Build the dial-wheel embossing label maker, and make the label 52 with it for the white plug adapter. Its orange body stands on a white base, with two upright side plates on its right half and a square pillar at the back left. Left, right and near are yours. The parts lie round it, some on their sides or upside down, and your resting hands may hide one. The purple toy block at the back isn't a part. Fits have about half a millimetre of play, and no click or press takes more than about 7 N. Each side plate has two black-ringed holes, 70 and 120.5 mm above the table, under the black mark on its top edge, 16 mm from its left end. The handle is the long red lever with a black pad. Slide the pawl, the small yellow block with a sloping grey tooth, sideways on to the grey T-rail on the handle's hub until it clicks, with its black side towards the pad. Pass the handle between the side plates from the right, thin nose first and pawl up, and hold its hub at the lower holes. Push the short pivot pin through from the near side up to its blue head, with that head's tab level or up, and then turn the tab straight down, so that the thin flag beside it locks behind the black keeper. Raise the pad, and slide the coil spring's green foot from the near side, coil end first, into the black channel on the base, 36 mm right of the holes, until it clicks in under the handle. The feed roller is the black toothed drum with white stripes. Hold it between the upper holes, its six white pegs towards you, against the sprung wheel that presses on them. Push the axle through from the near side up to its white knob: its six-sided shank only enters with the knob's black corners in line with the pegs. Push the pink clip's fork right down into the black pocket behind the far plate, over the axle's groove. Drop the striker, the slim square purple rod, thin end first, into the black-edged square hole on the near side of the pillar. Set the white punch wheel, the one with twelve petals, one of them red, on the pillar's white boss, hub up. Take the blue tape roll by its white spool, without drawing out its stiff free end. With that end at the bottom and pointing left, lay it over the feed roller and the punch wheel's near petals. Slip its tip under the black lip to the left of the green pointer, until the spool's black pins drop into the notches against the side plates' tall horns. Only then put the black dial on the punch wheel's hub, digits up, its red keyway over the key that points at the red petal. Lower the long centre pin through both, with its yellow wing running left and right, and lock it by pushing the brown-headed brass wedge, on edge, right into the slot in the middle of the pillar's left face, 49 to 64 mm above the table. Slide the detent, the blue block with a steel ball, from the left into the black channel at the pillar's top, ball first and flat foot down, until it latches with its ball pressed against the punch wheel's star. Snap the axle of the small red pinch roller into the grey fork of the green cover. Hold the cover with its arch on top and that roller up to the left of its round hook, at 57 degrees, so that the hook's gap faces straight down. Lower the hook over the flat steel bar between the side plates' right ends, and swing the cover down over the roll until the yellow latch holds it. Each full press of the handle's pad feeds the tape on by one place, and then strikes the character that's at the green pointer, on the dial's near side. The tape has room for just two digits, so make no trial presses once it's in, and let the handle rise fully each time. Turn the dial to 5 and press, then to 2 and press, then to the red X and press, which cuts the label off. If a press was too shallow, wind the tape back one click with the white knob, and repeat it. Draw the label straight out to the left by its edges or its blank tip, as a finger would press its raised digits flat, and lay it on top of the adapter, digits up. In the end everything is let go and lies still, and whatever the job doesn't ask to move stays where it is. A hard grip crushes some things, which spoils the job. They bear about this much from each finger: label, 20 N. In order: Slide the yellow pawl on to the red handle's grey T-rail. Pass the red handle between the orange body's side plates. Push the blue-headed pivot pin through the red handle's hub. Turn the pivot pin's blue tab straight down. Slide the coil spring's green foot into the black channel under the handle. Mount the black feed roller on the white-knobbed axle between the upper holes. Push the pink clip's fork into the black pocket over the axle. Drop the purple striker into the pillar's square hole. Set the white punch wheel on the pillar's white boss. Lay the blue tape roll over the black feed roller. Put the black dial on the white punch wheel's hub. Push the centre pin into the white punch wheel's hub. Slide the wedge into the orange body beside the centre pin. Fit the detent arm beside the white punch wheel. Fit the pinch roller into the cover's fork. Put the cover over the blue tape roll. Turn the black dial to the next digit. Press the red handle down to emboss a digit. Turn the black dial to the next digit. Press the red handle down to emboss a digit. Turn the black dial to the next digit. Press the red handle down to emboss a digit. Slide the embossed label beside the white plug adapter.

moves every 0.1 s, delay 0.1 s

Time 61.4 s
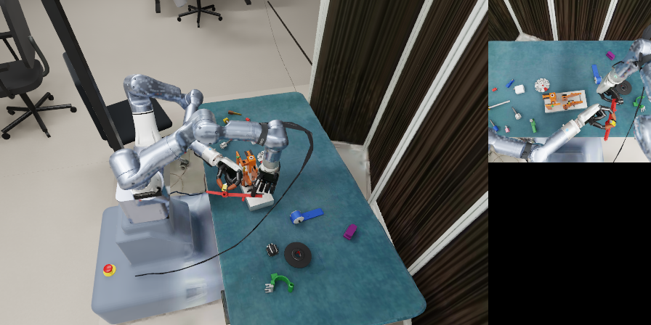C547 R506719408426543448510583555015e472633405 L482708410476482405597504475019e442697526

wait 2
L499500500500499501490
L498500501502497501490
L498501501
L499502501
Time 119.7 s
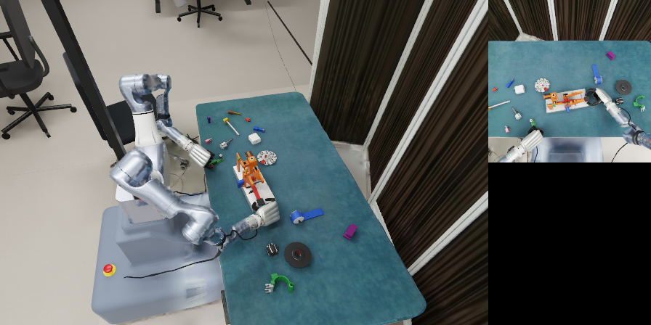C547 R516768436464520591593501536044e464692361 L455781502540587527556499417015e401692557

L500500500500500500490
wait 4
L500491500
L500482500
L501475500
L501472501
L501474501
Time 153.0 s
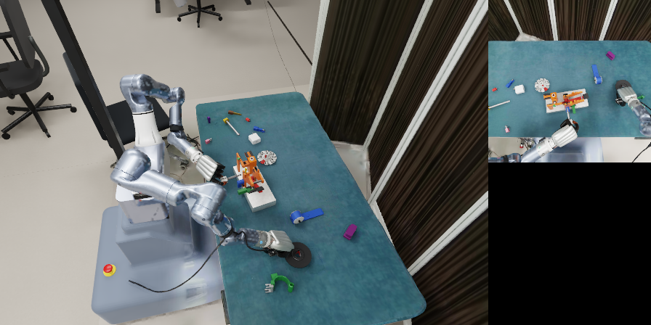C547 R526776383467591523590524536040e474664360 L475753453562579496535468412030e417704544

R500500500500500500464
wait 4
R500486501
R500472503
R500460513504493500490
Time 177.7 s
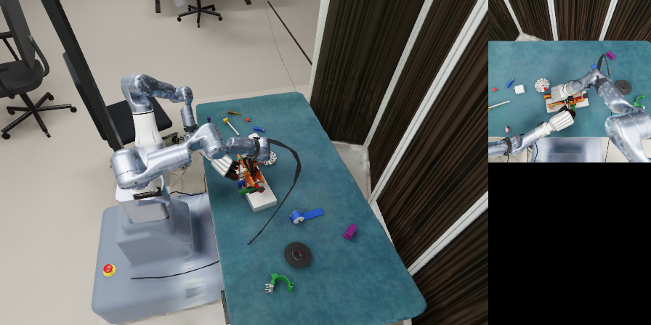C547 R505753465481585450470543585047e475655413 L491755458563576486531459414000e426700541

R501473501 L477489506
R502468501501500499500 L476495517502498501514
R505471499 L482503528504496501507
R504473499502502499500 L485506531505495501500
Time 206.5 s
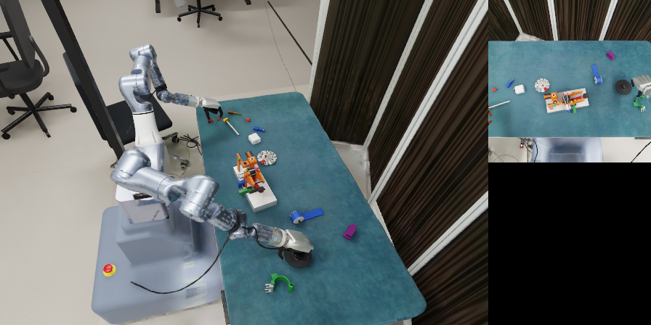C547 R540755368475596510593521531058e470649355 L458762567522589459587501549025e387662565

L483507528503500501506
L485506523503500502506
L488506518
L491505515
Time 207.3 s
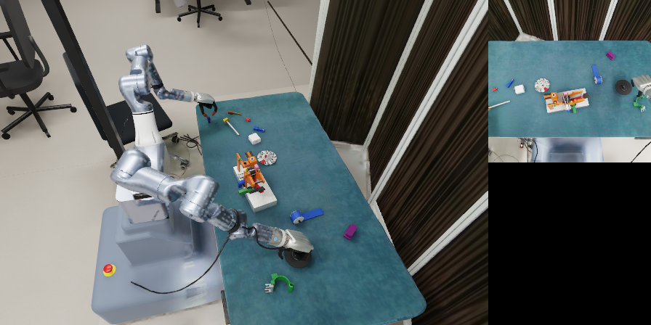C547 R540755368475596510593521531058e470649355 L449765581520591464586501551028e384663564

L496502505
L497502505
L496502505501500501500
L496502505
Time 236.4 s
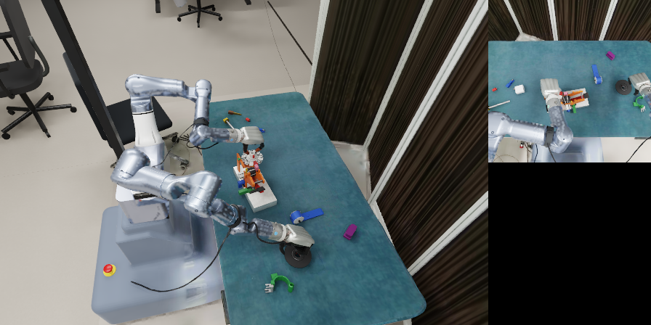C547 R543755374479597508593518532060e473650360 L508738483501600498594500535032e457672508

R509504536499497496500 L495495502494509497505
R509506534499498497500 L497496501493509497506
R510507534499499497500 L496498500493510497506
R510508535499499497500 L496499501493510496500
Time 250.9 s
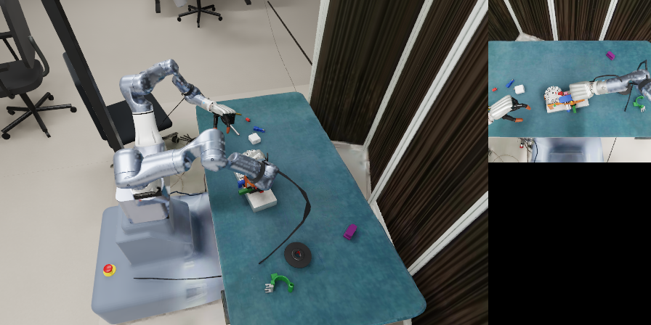C547 R513736446502597474462524589042e478643390 L473730508490555417575449457064e410678561

R496502508
R496502507
R500500500500500500490
hold
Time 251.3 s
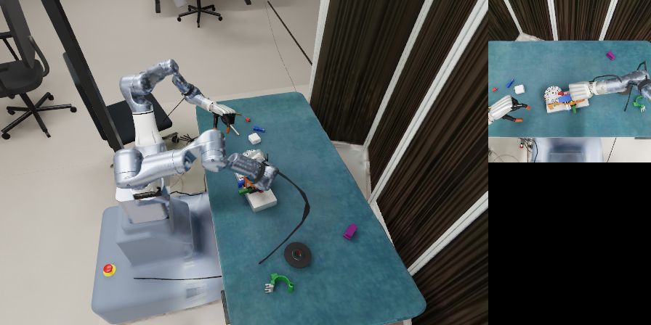C547 R513737446501597475463523590042e478643390 L473730508490555417575449457065e410678561

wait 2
R500499499
R501497497
R501497497
R500498499
R500500499
hold
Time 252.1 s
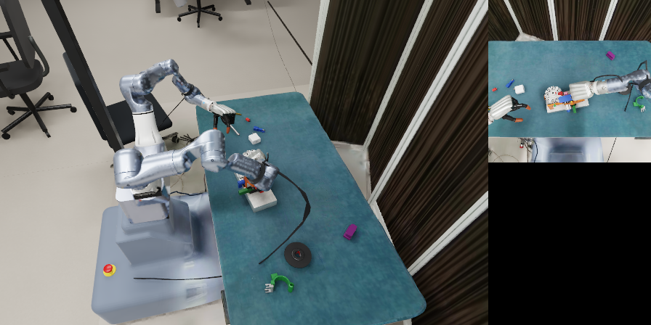C547 R513736446501597476462523590042e478643390 L473730507490555417575449457065e410678561

R499500501
R497500504499499499490
R496501506500499500490
R496502507502499501490
R496502506
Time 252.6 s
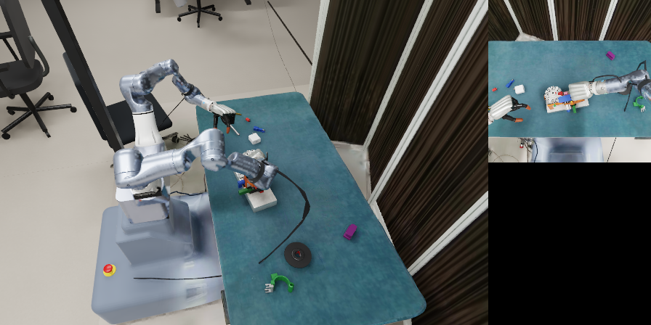C547 R513736446502597475462523590042e478643390 L473730507490555417575449457065e410678561

R500500500500500500490
hold
R499499500
hold
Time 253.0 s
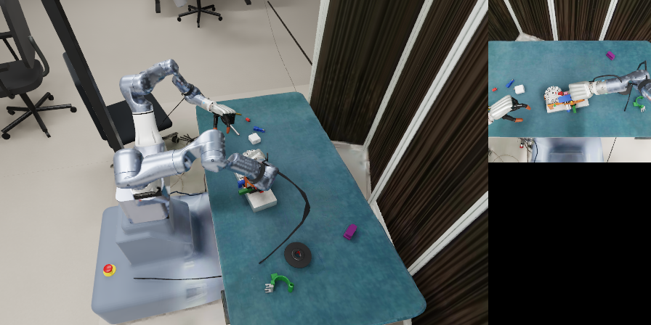C547 R513736446502597476463523590042e478643390 L473730507490555417575449457065e410678561

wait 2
R500498499
R501497497
R501498497
R502499498
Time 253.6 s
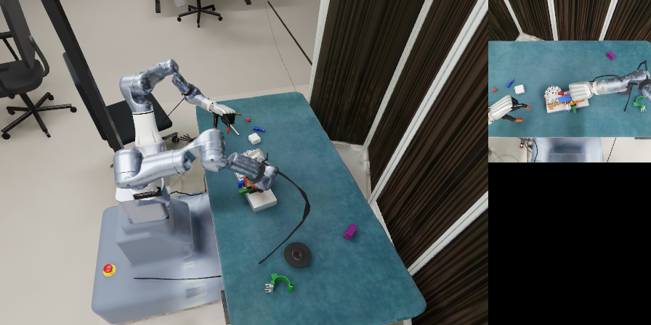C547 R513736446502597476462523590042e478643390 L473730507490555417575449457065e410678561

R501500498
hold
hold
hold
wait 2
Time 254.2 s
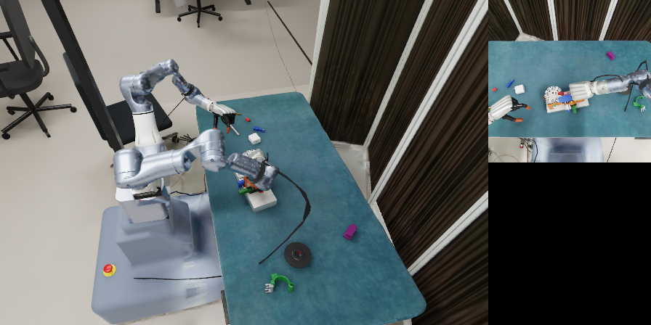C547 R513735446502597476462523590042e478643390 L473730507490555417575449457065e410678561

R500501502
R499502505
R498503507501500501490
R496503509
R497502507
R500500500500500500490
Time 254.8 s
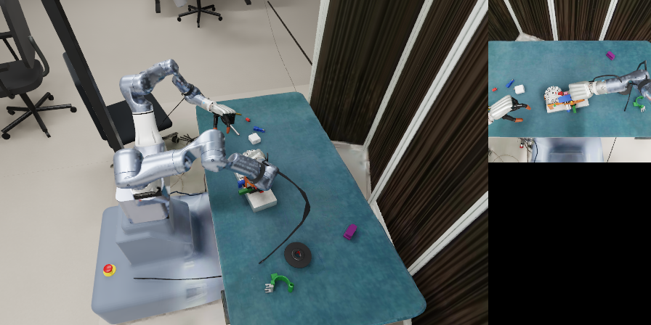C547 R513736446501597476463523590042e478643390 L473730507490555417575449457065e410678561

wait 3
R500499499
R501497497
R501497498
hold
hold
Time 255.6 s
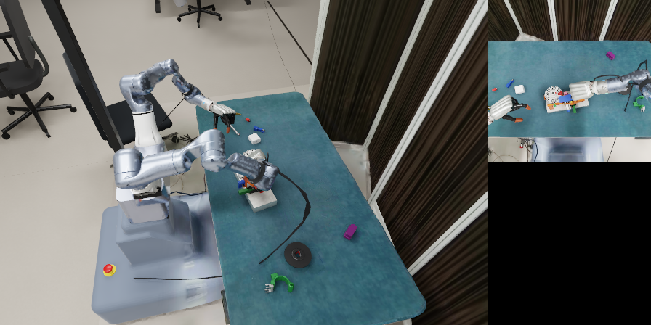C547 R513736446501597476462523590042e478643390 L473730507490555417575449457065e410678561

hold
R498501501
R496502503
R496502505
R496502508502499500490
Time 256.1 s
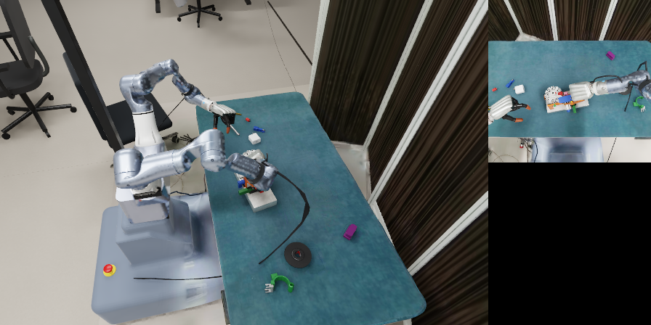C547 R512736446501597475463523590042e478643390 L473730507490555417575449457065e410678561

R497502507
R497503506
R496503507502500501490
R496503506
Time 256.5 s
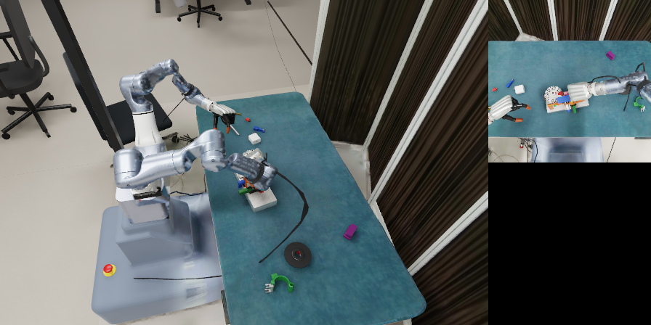C547 R512737449502597478462521590042e478643390 L473730507490555417575449457065e410678561

R496502506
R496502507501500501490
R496502507
R500500500500500500490
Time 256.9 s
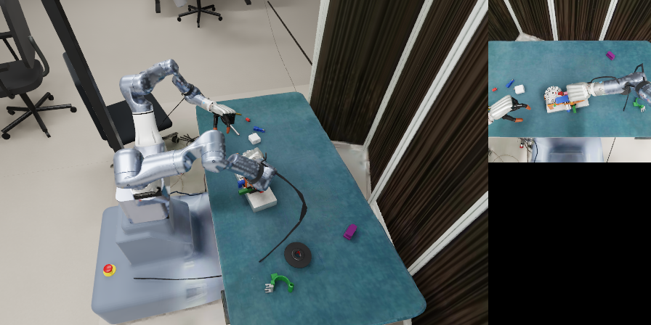C547 R511737449501598478462520590042e478644390 L473730507490555417575449457065e410678561

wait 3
R500499499
R501497497
R501497498
R500499499
hold
hold
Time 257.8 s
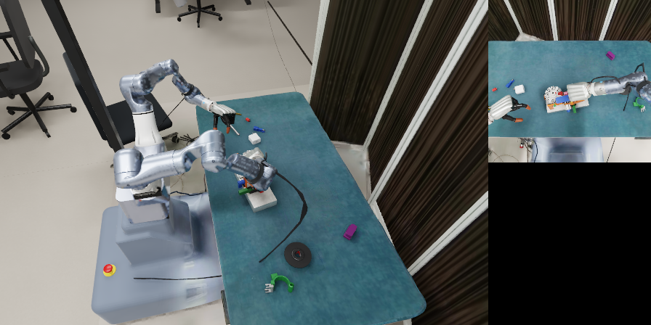C547 R512736449501598479462520590042e478644390 L473730507490555417575449457065e410678561

R501502502
R501504504
R501503504500500501490
R500502505
R500500500
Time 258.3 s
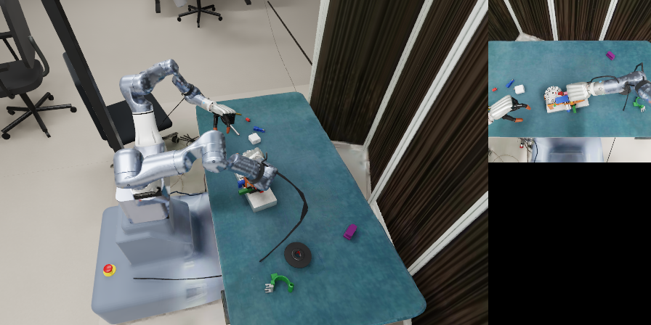C547 R511737450500598478462520590042e478645390 L473730507490555417575449457065e410678561

R500500500
hold
hold
hold
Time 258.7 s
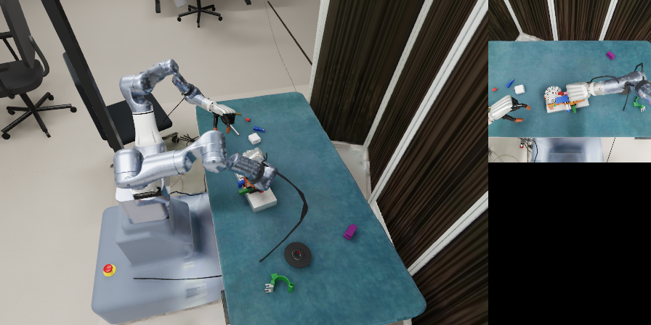C547 R511737450500598478462520590042e478644390 L473730507490555417575449457065e410678561

R501498499
R502497497
R502497497
R501499498
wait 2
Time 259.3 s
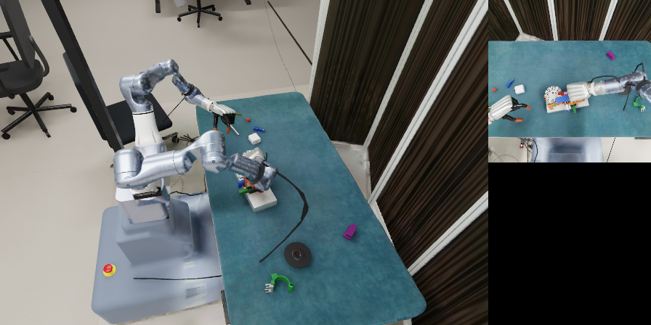C547 R512737449500598479462520590042e478644390 L473730507490555417575449457065e410678561

R501500497499501500490
R502499495499502500490
R501500497
R500501499499501500490
hold
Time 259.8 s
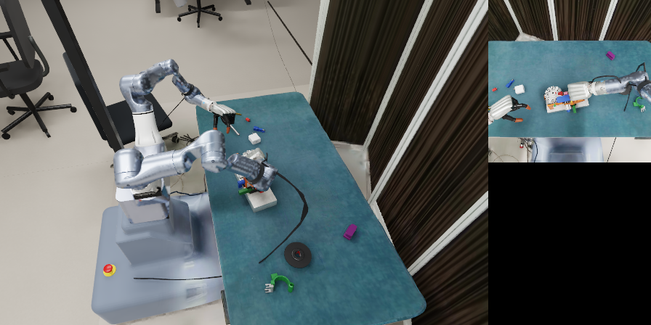C547 R512737448500597477464521591042e478643390 L473730507490555417575449457065e410678561

R500501500498500499490
hold
hold
hold
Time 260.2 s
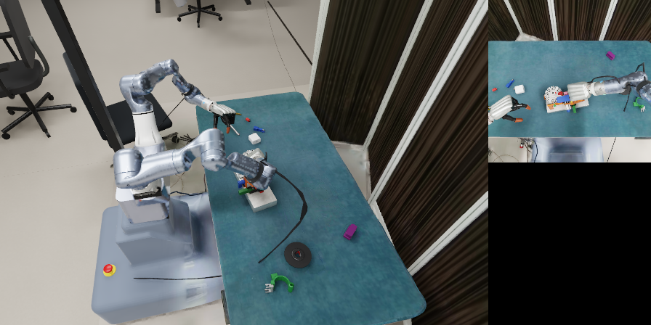C547 R512737448501597476464522591042e478643390 L473730507490555417575449457065e410678561

hold
R499500502
R499501504501500500490
R498502505502500501490
R498502506
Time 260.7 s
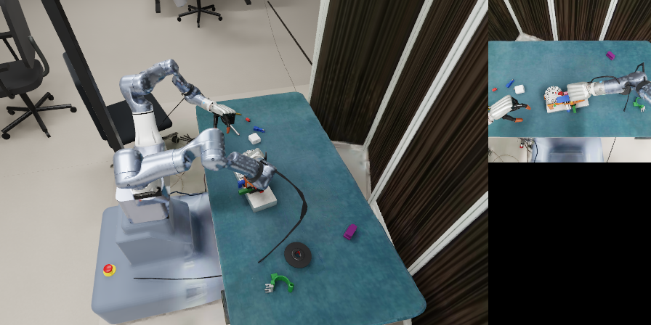C547 R512737449501597476464522591042e478643390 L473730507490555417575449457065e410678561

R498502506
R497501507502500501490
R497501506
R498501505
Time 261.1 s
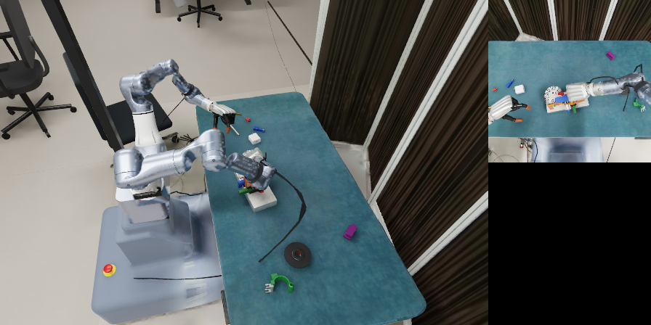C547 R511738450500598478464521591042e478644391 L473730507490555417575449457065e410678561

R498501505
R498501506
R498500506502500500490
R498500506
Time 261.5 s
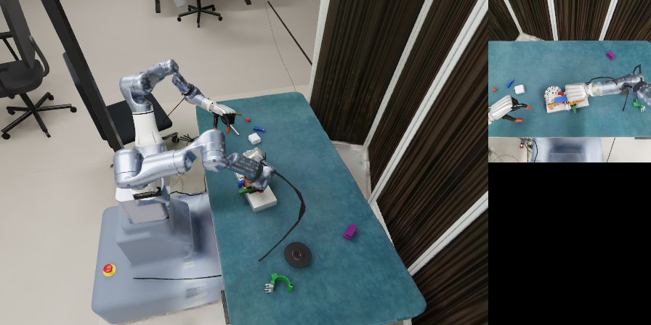C547 R511738451500598478464520591042e478644391 L473730507490555417575449457065e410678561

R498500505
R499500504
R499499503
R499500502
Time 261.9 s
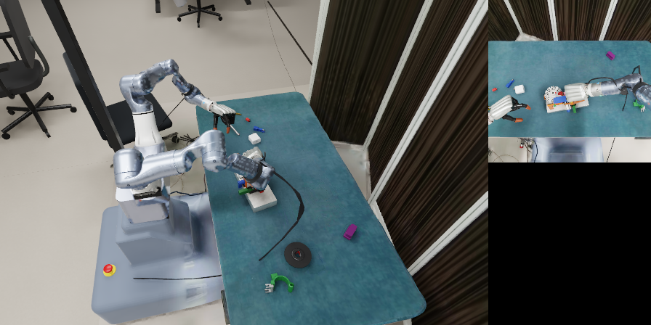C547 R510738452500598479464519591042e478645391 L473730507490555417575449457065e410678561

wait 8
R500501500501500501490
R500503501
R500504500502499501490
R500504500503499501490
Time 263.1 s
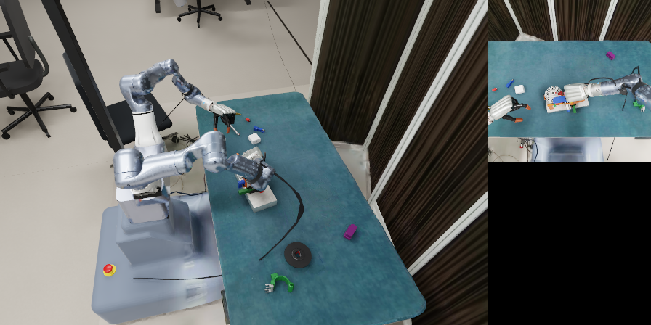C547 R510739453498598481463517591042e479646391 L473730507490555417575449457065e410678561

R500500500500500500490
R500500500500500500490
hold
hold
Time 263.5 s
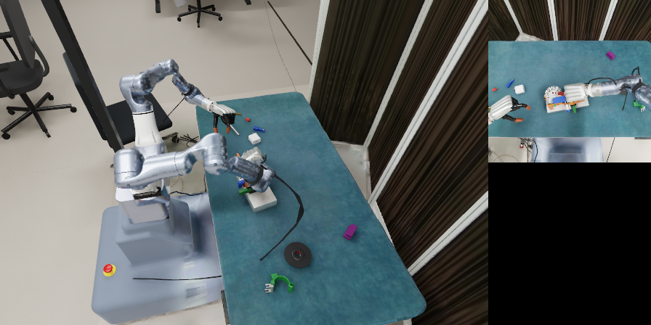C547 R510739453498598483463515592042e479647390 L473730507490555417575449457065e410678561

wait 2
R500501499
R500502498501500500490
R500502499502500500490
R500503499
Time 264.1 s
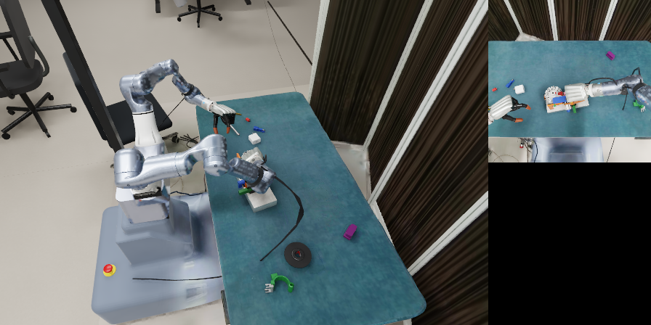C547 R510740453498599484463514592042e479648390 L473730507490555417575449457065e410678561

R500502499
hold
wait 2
R500502500501500501490
R499503500502500501490
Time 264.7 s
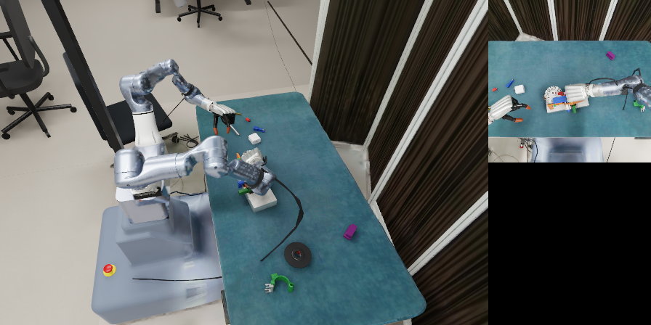C547 R510740453497599485463513592042e479649389 L473730507490555417575449457065e410678561

R499503500
R499504500502500501490
R500504500
R500500500
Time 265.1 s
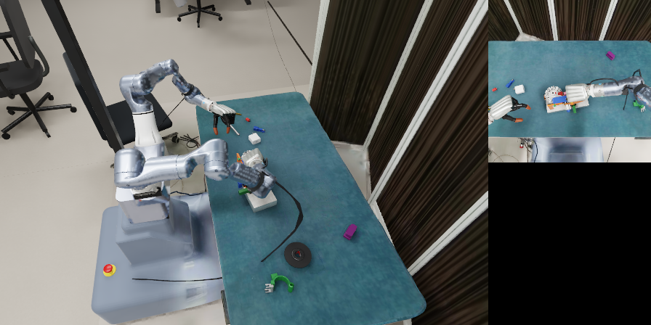C547 R510740453496599488463510592042e480651388 L473730507490555417575449457065e410678561

hold
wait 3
R500501500500500500520
R500501500500500500520
R500500500500500500516
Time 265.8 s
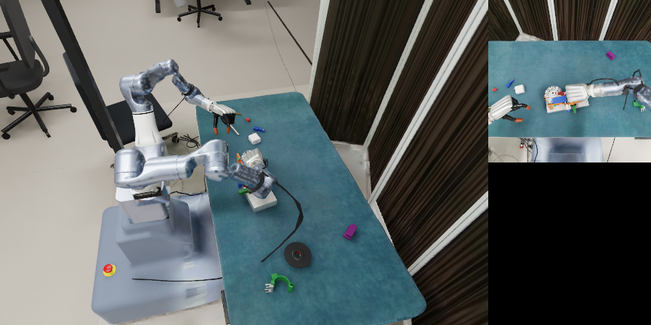C547 R510741453496599488463510592046e480651388 L473730507490555417575449457065e410678561

R499500500501500500506
hold
hold
hold
